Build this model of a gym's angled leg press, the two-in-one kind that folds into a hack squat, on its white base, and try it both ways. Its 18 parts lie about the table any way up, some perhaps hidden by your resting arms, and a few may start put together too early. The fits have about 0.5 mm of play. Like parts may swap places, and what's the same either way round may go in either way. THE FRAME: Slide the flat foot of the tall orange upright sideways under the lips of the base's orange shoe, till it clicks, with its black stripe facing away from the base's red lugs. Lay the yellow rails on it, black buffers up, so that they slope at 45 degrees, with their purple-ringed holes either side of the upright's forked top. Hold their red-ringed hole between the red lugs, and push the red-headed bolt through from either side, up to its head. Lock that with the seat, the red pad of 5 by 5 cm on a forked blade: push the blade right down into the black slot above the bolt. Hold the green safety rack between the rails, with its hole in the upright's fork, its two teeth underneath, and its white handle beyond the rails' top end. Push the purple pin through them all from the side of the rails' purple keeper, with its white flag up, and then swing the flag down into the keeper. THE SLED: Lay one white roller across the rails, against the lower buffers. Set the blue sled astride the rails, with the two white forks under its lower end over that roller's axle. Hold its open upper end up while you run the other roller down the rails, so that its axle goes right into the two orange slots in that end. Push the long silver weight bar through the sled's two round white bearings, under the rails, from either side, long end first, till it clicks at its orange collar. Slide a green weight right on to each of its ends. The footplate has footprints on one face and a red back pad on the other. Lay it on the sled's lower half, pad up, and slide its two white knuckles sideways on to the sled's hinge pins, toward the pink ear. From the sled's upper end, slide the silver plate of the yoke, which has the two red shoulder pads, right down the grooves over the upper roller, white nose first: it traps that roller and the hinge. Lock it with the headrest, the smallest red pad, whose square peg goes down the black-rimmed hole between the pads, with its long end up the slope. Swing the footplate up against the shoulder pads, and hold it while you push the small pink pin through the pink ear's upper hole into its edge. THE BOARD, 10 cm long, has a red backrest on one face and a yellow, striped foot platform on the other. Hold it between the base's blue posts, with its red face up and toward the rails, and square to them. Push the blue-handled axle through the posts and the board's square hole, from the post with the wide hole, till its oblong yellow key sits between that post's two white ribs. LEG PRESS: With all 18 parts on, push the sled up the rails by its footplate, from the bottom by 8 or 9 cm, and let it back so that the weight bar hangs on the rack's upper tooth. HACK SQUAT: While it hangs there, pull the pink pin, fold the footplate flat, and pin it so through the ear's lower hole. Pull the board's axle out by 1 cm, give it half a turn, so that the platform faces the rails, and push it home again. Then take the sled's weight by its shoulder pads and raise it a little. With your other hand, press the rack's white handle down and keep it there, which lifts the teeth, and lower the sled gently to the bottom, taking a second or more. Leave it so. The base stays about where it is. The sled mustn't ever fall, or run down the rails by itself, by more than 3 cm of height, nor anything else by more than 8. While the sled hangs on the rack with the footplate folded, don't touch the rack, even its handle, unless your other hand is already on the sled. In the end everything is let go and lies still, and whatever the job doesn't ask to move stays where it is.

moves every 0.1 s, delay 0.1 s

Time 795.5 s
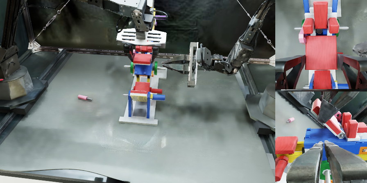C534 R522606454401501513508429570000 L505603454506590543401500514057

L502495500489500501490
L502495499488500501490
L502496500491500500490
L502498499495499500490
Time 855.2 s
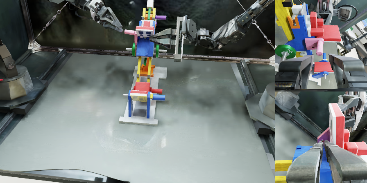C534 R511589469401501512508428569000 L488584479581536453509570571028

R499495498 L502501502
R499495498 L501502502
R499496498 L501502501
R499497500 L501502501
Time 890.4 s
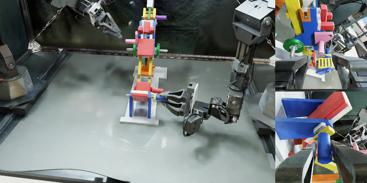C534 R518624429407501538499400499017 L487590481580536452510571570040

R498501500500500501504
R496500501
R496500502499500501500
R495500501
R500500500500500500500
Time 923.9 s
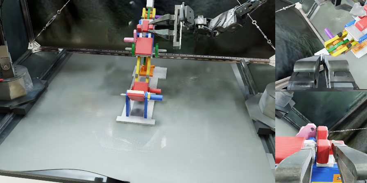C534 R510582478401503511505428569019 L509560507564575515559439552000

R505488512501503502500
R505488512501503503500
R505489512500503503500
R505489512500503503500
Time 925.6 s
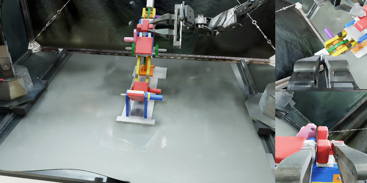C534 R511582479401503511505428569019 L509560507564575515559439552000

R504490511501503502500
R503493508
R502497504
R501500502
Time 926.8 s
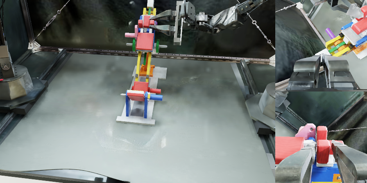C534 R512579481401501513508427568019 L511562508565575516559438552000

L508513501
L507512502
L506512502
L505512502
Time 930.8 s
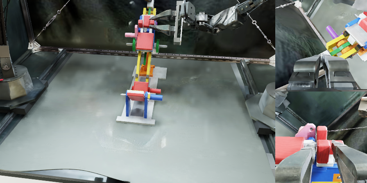C534 R512579481401501513509427568019 L515569511565574516559438552000

L500511507
L499511507
L499512507
L499513508
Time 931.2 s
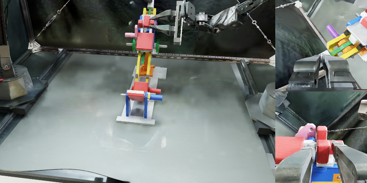C534 R512579481401501513509427568019 L516569512566574515559437551000

L498514510
L500500500500500500500
hold
hold
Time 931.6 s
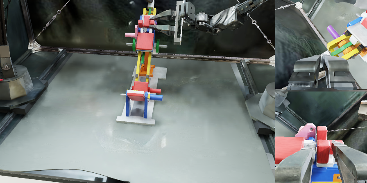C534 R512579482401501513509427568019 L516569512566573515559437551000

hold
R500501499
R500503498
R499504496
R499505495
R499507493
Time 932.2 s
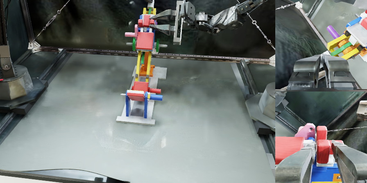C534 R512579482401500514510427567019 L516569512566574515559437551000

R499508491
R499509490
R499510490
R498509489
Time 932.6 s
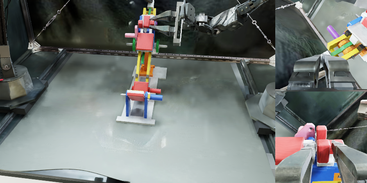C534 R512579481401500515510427567019 L516569512566574515559437551000

R498510489
R498509489
R498509489
R498510489
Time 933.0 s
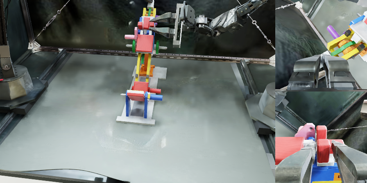C534 R511580480401500515511427567019 L516569512566574515559437551000

R498510487
R498511486499497499500
R498510487499497499500
R498509487
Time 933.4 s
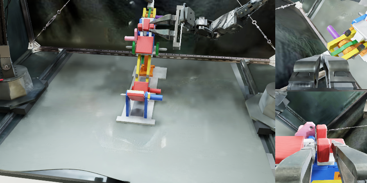C534 R511582480401500515511427567019 L516569512566574515559437551000

R498509487
R497510486
R497510486
R497509486
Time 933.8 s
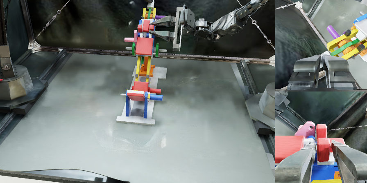C534 R511583479401500515511427567019 L516569512566574515559437551000

R498509486
R498509486
R498509486
R497509486
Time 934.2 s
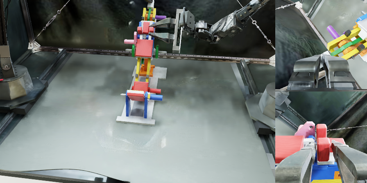C534 R511584477401500516511427567019 L516569512566574515559437551000

R498510486
R498509485
R498508486
R497509486
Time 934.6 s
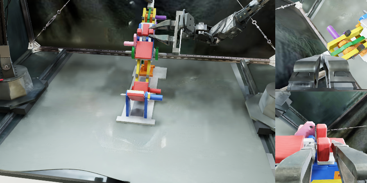C534 R511586476401500515511427567019 L516569512566574515559437551000

R498509485
R498510485
R498509486
R498508486
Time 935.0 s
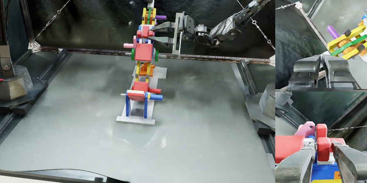C534 R511587475401500515511427567019 L516569512566574515559437551000

R498509485
R498510485
R498510485
R498509486
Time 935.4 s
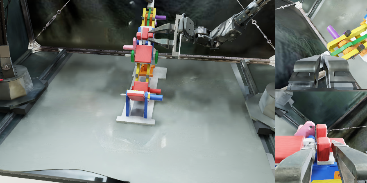C534 R510588474401500515511427567019 L516569512566574515559437551000

R498509486
R498509486
R498509485
R499509486
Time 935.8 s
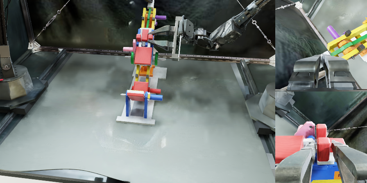C534 R510589473401500515511427567019 L516569512566574515559437551000

R498509485
R499508485
R499508486
R499509485
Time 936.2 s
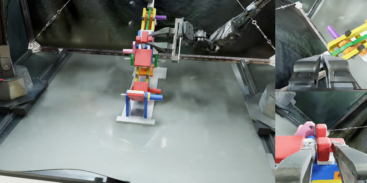C534 R510591471401500515511427567019 L516569512566574515559437551000

R498509485
R498510485
R499509485
R499508486
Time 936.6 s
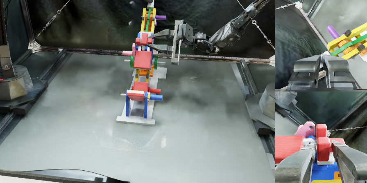C534 R510592470401500515510427568019 L516569512566574515559437551000

R499508486
R499510485
R499509485
R499508485
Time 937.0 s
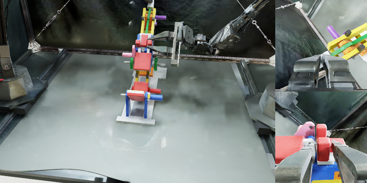C534 R509593469401500515511427568019 L516569512566574515559437551000

R499508486
R499508486
R499508485
R500507487
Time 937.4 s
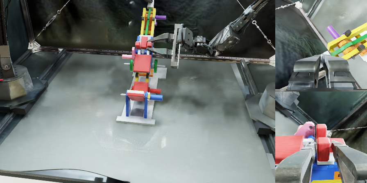C534 R509594468401500515510427568019 L516569512566574515559437551000

R500506488
R500505489
R500504489
R500505489
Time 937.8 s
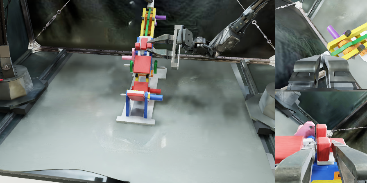C534 R509595467401500515510427568019 L516569512566574515559437551000

R500505489
R500504490
R500504490
R500505489
R500504490
R500504490
R500505489
R500504490
R500504490
R500504490
R500504490
R500504490
R500505489
R500504490
R500504490
R500504490
R500505489
R500504490
R500504490
R500504490
R500505489
R500506488
R500506488
R500506488
R499507487
R499507487
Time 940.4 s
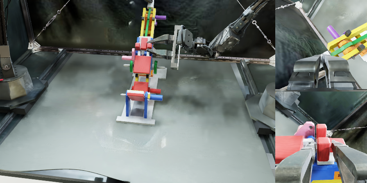C534 R509595467401500515511427568019 L516569512566574515559437551000

R500507487
R500506488
R500505489
R500505489
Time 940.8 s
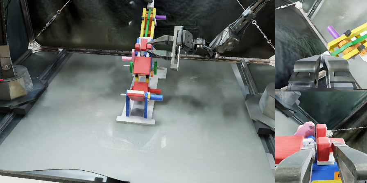C534 R509596467401500515511427568019 L516569512566574515559437551000

R500505489
R500506489
R500506489
R500505489
R500505489
R500505489
R499504491
R499502493
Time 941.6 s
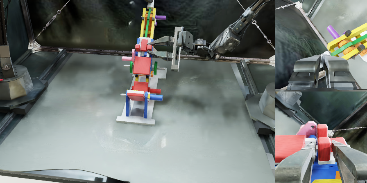C534 R509596466401500515510427568019 L516569512566574515559437551000

R499502494
R499502494
R499502494
R499502494
R499502494
R498501495
R499501495
R499501496
R499501496
R499501496
R499501496
R499501496
R499501496
R499501496500499500513 L500498498
R499501496500499500513 L500496496
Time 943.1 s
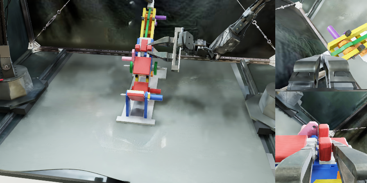C534 R509597465401501514509427568022 L516569512566574515559437551000

R499500497500500500507 L500495495
L500493492
R500499502 L499491491
R500499502 L499489489
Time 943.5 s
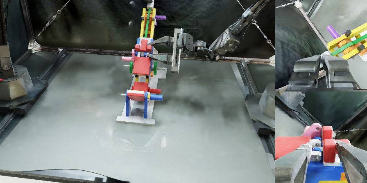C534 R509597464401501513509427568032 L516569512565574515559438552000

R500499502 L499486488
R500499502 L499484487
R500499502 L497482488500502498500
R500499502 L497479488501502497500
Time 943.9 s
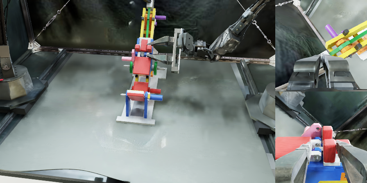C534 R509597464401501513509427568032 L514569511564576516559439552000

R500499502 L497480488501502497500
R500499502 L499482489501502497500
R500499502 L499483488500502497500
R500499502 L498484489500502497500
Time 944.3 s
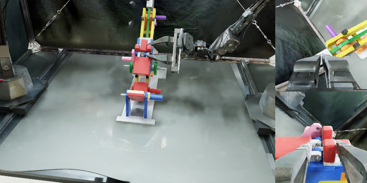C534 R509597464401501513509427568032 L513567511564575516559439552000

R500499502 L497483489500502497500
L497483489500502497500
L497485489
L497485489
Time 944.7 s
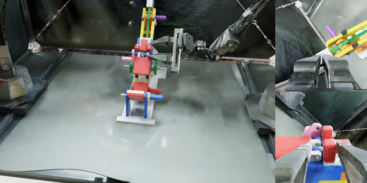C534 R509597464401501514509427568032 L512565510565575516559438552000

L497486490
L497487490
L496486490
L496486490
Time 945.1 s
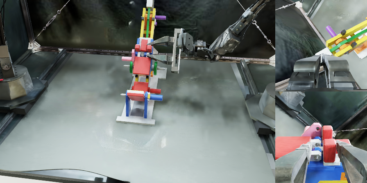C534 R509597464401501514509427568032 L511563510565575516559438552000

L496486490
L497488491
L499489491
L499491493
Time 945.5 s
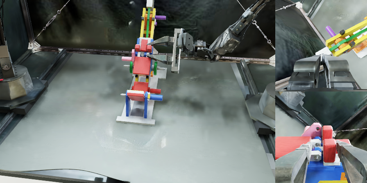C534 R509597464401501514509427568032 L510562509565575516559438552000

L499490492
L500491492
L500491492
L499491493
L499491493
L500491492
L500492492
L500491492
L500491492
L500491492
L499491493
L500492493
L500494493
L500494494
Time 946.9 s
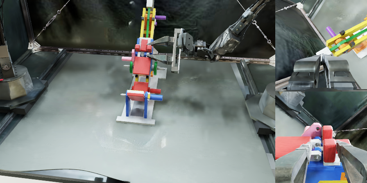C534 R509597464401501514509427568032 L510561509565574515559438552000

L500494494
L500494494
L500494494
L500494494
L501495494
L501495494
L501496494
L500496495
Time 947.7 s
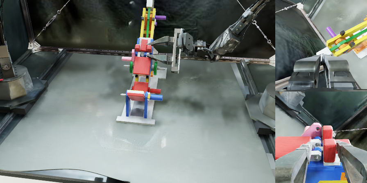C534 R509597464401501514509427568032 L509560509566574515558438552000

L500496495
L501497495
L501498496
R505499499 L486495499496495501500
R511500498 L471493502492488502500
R516501497 L452498509486477503500
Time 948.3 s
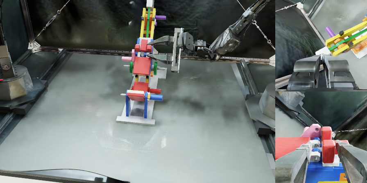C534 R509596464401500513509427568032 L507560508565575515557439556000

R518505497 L440507516482470505500
R519505496 L433515518480465505500
R519504495 L431521516480464505500
R526502492 L431523512481462504500
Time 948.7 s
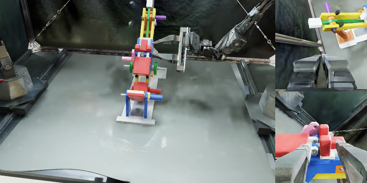C534 R514595463401499514510426567032 L486562514554582521531458585000

R533500489 L432525508481461504500
R539500486 L432528504482460504500
R541499486 L432529501483460504500
R539501486 L432531496483458503500
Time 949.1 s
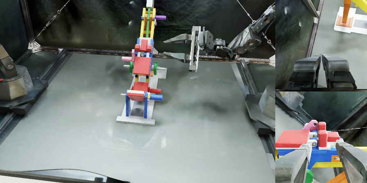C534 R525593459401499514510426567032 L462570518539589525484480597000

R535502487 L432532493484457503500
R522506491498500497500 L437531490485459503500
R511509495498500497500 L442530488487462504500
R505510498498500497500 L455526488490470504500
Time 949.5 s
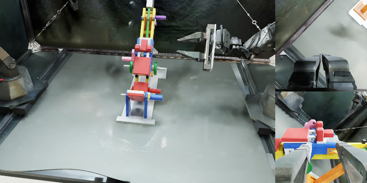C534 R534590456401498513510426566032 L438579516524594524436497577000

R504510499497500498500 L465521489492476503500
R504511499497500497500 L481514493495487502500
R503510499497500498500 L491509498497495502500
R503511500497500498500 L497506500
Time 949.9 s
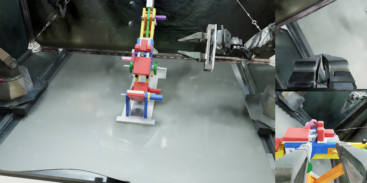C534 R535590455401498513510426566032 L427584513517596522418501557000

R503510499497500498500 L498506500
R503510499497501497500 L499506500
R503510499497501497500 L499505500
R502511499497500497500 L499505500
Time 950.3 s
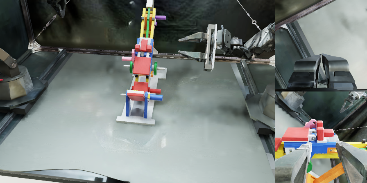C534 R535590456401498513510426566032 L427584512516596522418501557000

R502511498497500498500 L499505500
R502510498497500498500 L499505501
R502510498497500498500 L499505501
R503510498498500497500 L499505500
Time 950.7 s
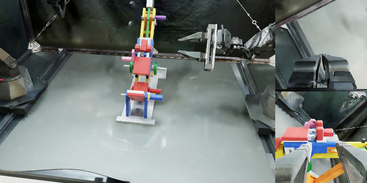C534 R535590456401498514510426566032 L427584512516596522418501557000

R502510498498500497500 L500505500
R502511498497500497500 L499505500
R502510498497500498500 L500504501
R502510499497500498500 L500504501
R502509498498500498500 L500504500
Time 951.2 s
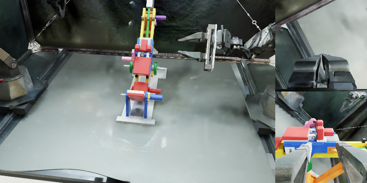C534 R535590456401498514510426566032 L427584512516596522418501557000

R502510498497500498500 L500504501
R502510498497500498500 L500504501
R502510498498500498500 L500504501
R502510499498500497500 L500504501
R502510498498500497500 L500504501
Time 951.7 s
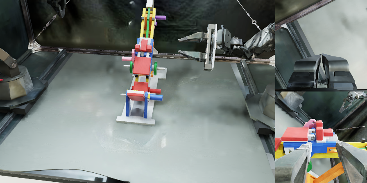C534 R535590456401498514511426566032 L427584512516596522418501557000

R502511498497500497500 L500504501
R502510498497500498500 L500504501
R503510498497500498500 L500504501
R503509498497500498500 L500504501
